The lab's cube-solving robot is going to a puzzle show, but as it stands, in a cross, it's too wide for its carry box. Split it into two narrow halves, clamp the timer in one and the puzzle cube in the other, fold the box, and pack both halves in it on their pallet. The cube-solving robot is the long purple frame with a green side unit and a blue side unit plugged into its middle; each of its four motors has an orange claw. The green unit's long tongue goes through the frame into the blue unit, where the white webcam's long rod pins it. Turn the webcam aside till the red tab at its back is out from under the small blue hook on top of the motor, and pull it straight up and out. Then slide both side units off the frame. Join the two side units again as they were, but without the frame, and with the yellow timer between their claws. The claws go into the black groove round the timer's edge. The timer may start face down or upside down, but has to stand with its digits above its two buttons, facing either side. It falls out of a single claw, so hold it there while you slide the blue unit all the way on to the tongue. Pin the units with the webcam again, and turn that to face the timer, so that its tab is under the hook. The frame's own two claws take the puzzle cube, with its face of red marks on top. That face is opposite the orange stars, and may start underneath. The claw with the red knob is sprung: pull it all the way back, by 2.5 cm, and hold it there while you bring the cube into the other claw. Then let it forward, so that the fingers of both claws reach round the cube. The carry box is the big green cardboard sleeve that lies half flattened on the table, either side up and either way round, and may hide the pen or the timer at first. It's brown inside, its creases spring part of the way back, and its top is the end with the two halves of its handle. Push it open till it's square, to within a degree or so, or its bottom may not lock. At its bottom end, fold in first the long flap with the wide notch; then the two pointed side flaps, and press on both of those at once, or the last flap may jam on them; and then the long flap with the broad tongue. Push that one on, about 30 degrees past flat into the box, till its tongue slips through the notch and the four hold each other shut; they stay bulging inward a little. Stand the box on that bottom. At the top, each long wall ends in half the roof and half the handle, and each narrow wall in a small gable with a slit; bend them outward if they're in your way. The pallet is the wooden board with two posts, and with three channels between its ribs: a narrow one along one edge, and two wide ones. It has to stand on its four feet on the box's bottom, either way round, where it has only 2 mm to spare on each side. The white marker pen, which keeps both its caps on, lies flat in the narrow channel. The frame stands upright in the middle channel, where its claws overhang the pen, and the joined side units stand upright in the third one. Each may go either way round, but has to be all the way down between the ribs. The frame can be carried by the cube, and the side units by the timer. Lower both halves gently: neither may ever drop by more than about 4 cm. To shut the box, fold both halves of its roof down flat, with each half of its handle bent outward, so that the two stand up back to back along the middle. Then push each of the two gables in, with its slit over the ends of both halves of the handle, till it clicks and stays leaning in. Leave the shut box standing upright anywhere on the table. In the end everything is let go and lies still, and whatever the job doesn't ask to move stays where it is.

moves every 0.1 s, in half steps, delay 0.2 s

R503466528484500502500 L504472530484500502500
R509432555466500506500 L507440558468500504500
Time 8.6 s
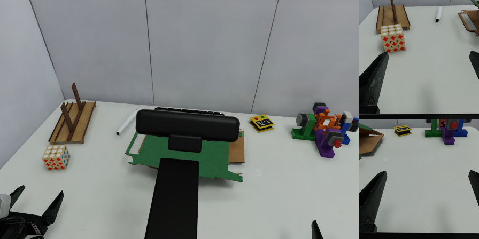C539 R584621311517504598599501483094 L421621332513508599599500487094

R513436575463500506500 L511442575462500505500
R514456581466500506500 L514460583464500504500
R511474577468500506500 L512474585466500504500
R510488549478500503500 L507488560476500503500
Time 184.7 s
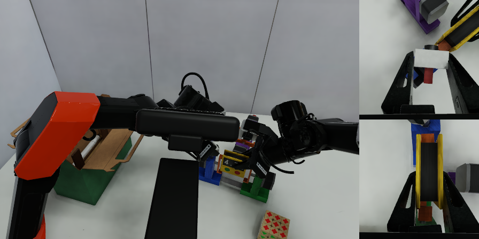C539 R540624357435570531539496592024 L524617363561572532547499412034

R501522494492500499490
R501520494488500501490
R502516496494500499490
R504514498502502496490
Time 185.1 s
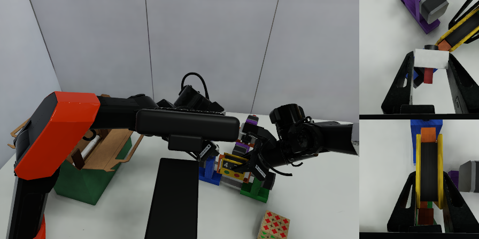C539 R539627357435570529539497592024 L524617363561572532547499412034

R502510500507500493490
R504510500509500493490
R502506498502500496490
R502504498492502499490
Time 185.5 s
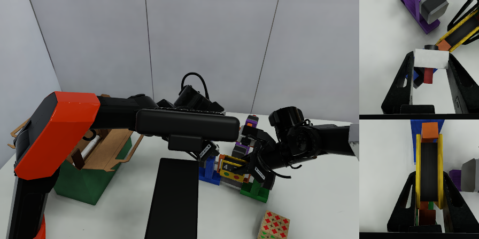C539 R540629357436570530539496592024 L524617363561572532547499412034

R504506498492502499490
R502506500
R502508498
R502508498
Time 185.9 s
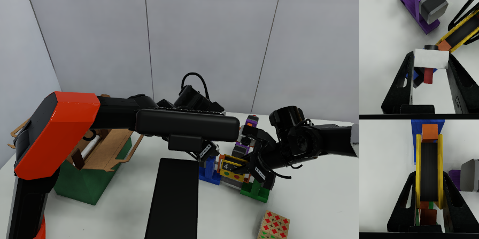C539 R540628357436570531539496592024 L524617363562572532547499412034

R502508498
R502508498
R502508498
R502506498
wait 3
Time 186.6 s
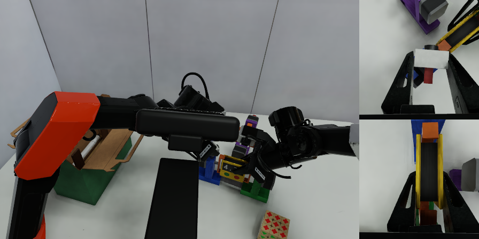C539 R540628357436571530539496592024 L524617363562572532547499412034

R500500498 L500500500500504498490
R500498498 L498500500500508498490
L498498502502510498490
R498494500 L498498502502510500490
R502494500 L504498500500514496490
R506496497 L512498499497518492490
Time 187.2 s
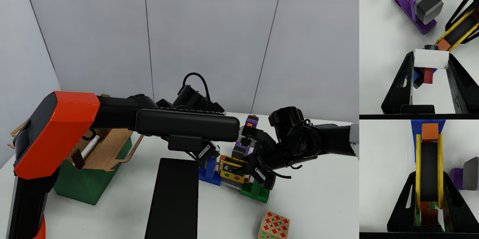C539 R540629356436571529539497592024 L525617362564571529542499409034

R510498497 L514500496497510492490
R510498497 L516500498499502494490
R509496495 L518498496
R509496495 L517498494
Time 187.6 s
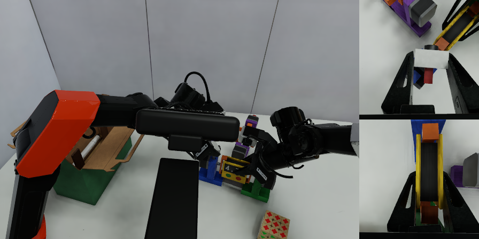C539 R541629356436572529539498592024 L525616362568570523535497406034

R509496493 L519502492
R509498493 L519502492498502496490
R505498495 L519502490
R502496498 L519502490
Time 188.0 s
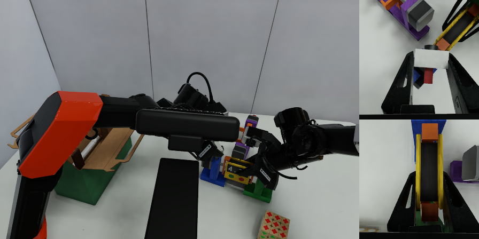C539 R543629355437572529539498592024 L527616362568569523535497406034

L517502490
R498496498 L513502490
R498496498 L511502491
R498496498 L511500491
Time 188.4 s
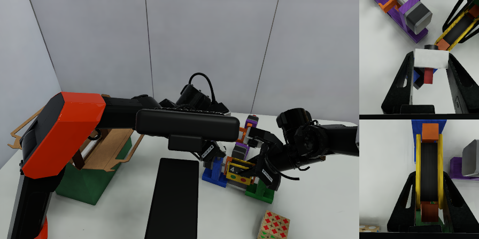C539 R544629355437572529540498592024 L529616362569569523535497406034

R498496498 L511500491
R496496498 L511500491
R496496498 L509500491
R498496500 L509500491
R498496500 L509500493
R498496500 L509500493
R496496498 L509500493
R496496498 L509500491
R498496500 L509500491
R496496500 L507500493
R496496500 L507500493
R496496500 L507500493
R496496500 L507500493
R496496500 L507500493
R496496500 L507500493
R496496500 L505500493
R496498500 L505500493
R496498500 L503500494
R496498500 L503500494
R496498500 L503500494
R496498500 L503500494
L503500494
L503498494
L503498494
L503498494
L503498496
L503498496
L503500496
R498496500 L502500496
R498494500 L502500496
R498492500 L502500496
R498490500 L502500496
R498490500 L503500496
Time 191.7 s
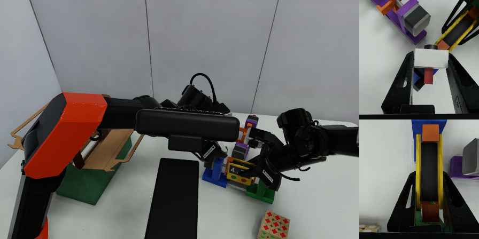C539 R544629355437572529540498592024 L530616361569568523535496406034

R500490502 L505502495
R502490502 L505502495
R502490502 L507502495
R504488502 L508502497
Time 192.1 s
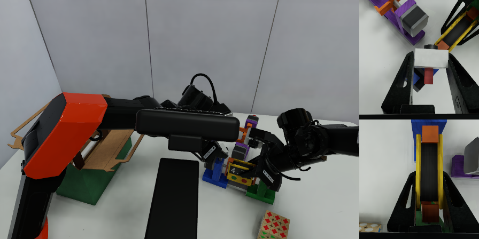C539 R544629354437573528540499592024 L530616361570568522534496406034

R504488502 L508502497
R504488502 L508502497
R502488504 L506502497
R504488502 L510502497
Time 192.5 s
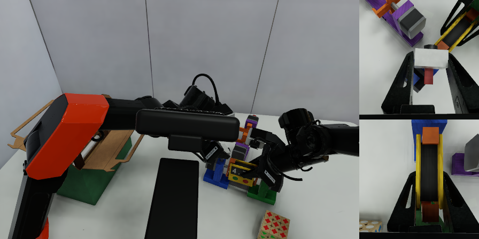C539 R545629354438573528540499592024 L531616360570568522534496406034

R504490502 L511502495
R506490501 L513502494
R506490501 L511502495
R506492501 L513502492
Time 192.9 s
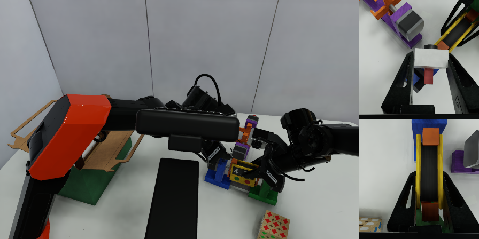C539 R546628353438573528540499592024 L533616360569568523534496406034

R506492501 L513504492
R504492502 L515504492
R500492502 L515504490
R498492502 L511504491
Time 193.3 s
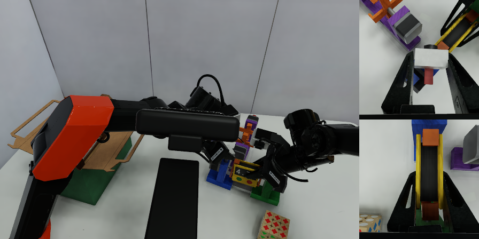C539 R548628353438573528540498592024 L534616359569568523535496406034

R496492502 L509504491
R496492502 L509504491
R496492502 L509504491
R496492502 L509504491
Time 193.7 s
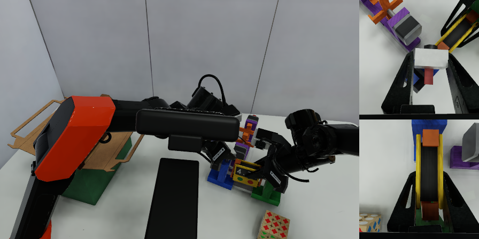C539 R548628353438573529540498591024 L535616359569568524535497407034

R494492503 L507504491
R494492503 L507504491
R494492503 L507502491
R494492503 L507502491
R494492501 L507504491
R494492503 L507504491
R494492503 L507504491
R494492503 L507502491
R494492503 L503504494
R494490501 L501504494
R494490503 L500502496
R494488503 L498500498
R494488503 L498500498
R494488503
R494488503 L500500498
R494488503 L503500496
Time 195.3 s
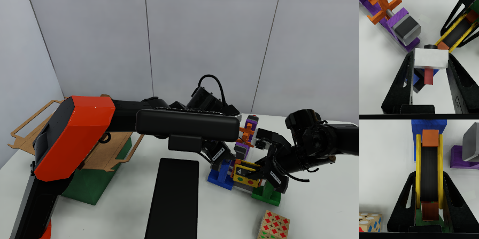C539 R548628353438573528540499591024 L535616359570568523535496406034

R500494502 L504500498
R500494504 L504502498
R500496504 L506504497
R500496504 L508504497
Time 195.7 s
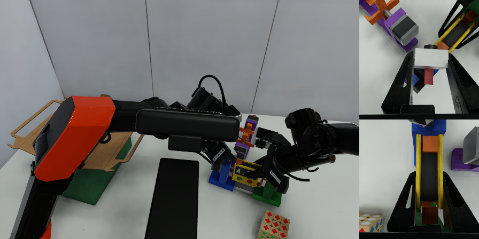C539 R547627352437572528540499592024 L535616358570568522534495406034

R498496504 L509502495
R498496504 L511502495
R498496504 L509502495
R497496504 L509502493
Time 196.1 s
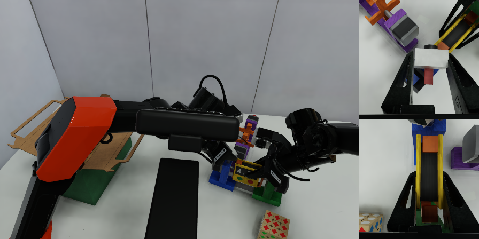C539 R548628353437573528540499591024 L536616359569569523535496406034

R496496502 L507502493
R496496502 L507502493
R496496502 L507504493
R496496502 L507502493
R496496502 L507502493
R496496502 L507502493
R496496502 L507502493
R496496502 L507502493
R497496504 L507502493
R496496502 L507502493
R496496502 L507502493
R497498504 L505502493499502494490
R497498504 L503502496497502492490
R496498502 L503498496497502490490
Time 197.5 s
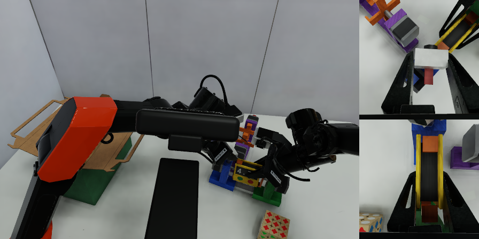C539 R548628353438573529541499591024 L536616359569568523535496407034

R494498503 L500500496495502491490
R498498500 L503498496497502492490
R500498500 L507496493499502494490
R502500500 L509498493
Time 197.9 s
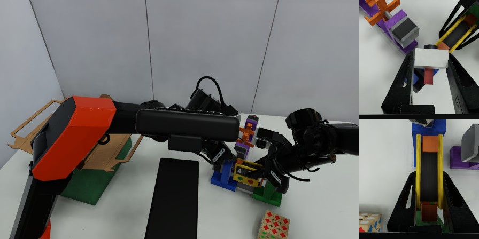C539 R548628353438573529541498591024 L536616359572565522535493407034

R504500498 L509496493
R504500498 L509498491
R506500497 L511500491
R508500497 L511500493
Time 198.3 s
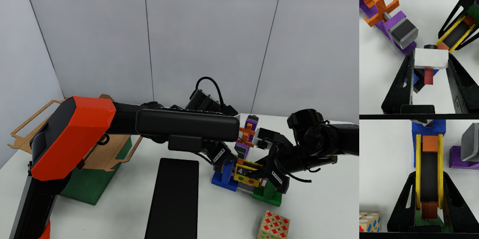C539 R549628353437572529540498592024 L536616359573565522535492407034

R508500497 L511500493
R508500497 L509500493
R507500495 L509500493
R506500497 L509500493
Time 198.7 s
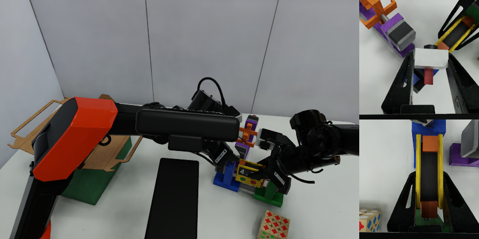C539 R550628352437572529540498592024 L537616358573564522535492407034

L509500493
L507502493
L505500495
L505500493
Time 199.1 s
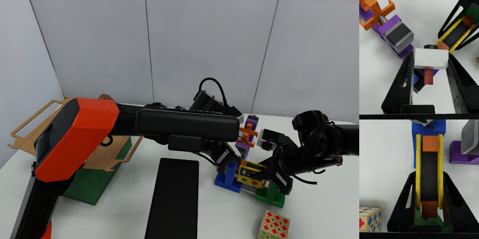C539 R551628352437572529540498592024 L538616358573564522535492407034

L505500495
L505500495
L505500493
L505500493
L505502493
L505500493
L505500493
L505502493
L505500493
L505500495
R498502500 L503500496
L503500496
R496504500 L502500496
R496504500 L500500496
R498504500 L503500496
R502506500 L507498495
R504506498 L509498493
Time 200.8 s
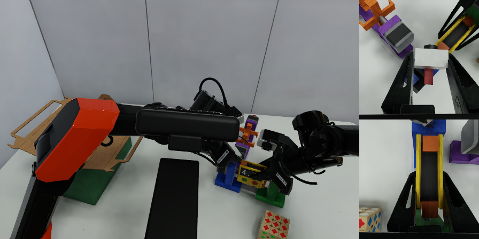C539 R551628352437572529540498592024 L538616358573564522535492407034

R506506497 L511500493
R508506497 L511500493
R509504495 L511500493
R509504495 L511500491
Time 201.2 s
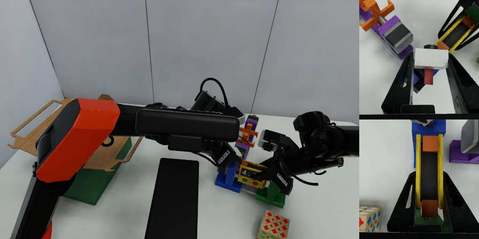C539 R551628351437571530540498592024 L539617357573565522535492407034

R511504495 L511500493
R507504495 L511500493
R506504497 L509500493
R502504498 L507500493
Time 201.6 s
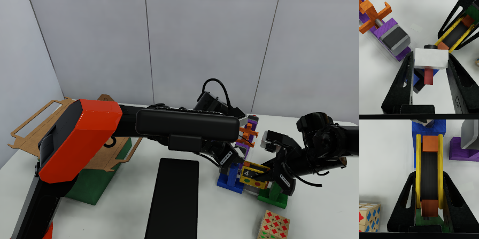C539 R553628351436571529540497592024 L540617357573564522535492407034

R502504498 L507500493
R502504498 L507500495
R502504498 L505500493
R502504498 L505500493
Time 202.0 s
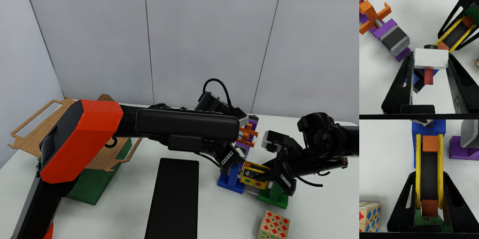C539 R553628351436571529540498592024 L540617357573565522535492407034

R502504498 L505500493
R502504498 L505500493
R502504498 L505500493
R502504498 L505500493
R502504498 L505500493
R502504498 L505500493
R502504498 L505500493
R502504498 L505500493
R502504498498502500535 L505500493
R502504498498502500535 L505500493
R507510495496504497525 L498502502
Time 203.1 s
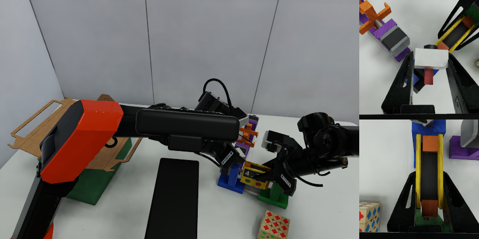C539 R552627351436571530539497592029 L541616356574564521534491406034

R509514493493504495506 L490502519
R511516493493504495500 L490502517
R511516493491504495500 L490502517
R511516493491504495500 L490502515
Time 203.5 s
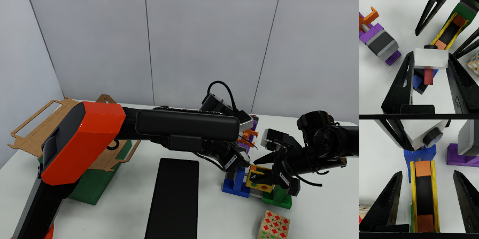C539 R551626352435569531538495592058 L543616353575563518531490406034

R511516493491504495500 L490500515
R511516493491504495500 L490500515
R527518487491504495500 L490500517
R542520481491504495500 L490500517
R552520478492508497500 L490500517
R552518478492508497500 L492500515
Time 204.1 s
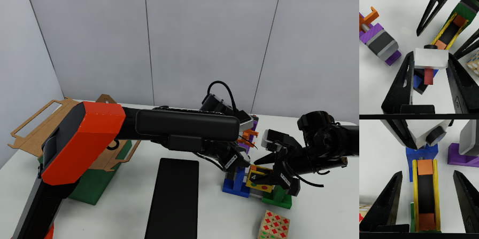C539 R553626351435569530537494593058 L543616353575563518531490406034

R551518476490506497500 L492500515
R549518474490506497500 L491500513
R534516482490506497471 L491500513
R519516488490506497471 L491500513
